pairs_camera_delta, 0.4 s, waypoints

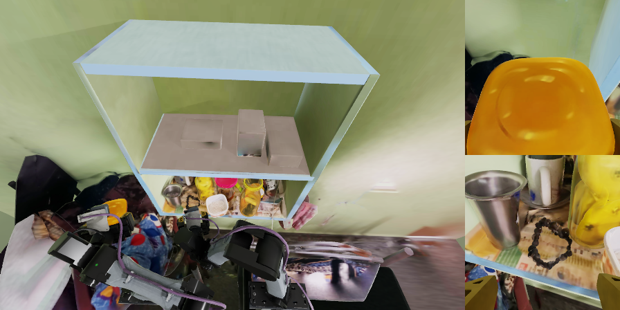R -168 257 834, -27 -45 85, 96 -18 21, 69. L -414 219 676, -26 -38 89, 96 -19 20, 88. Camera 886, 3 -67 -74

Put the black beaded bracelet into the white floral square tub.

R: position x=-18 y=-4 z=+14 rotation rx=-2.3 ry=+3.2 rz=+5.7 grip=-1 | L: grip=-22
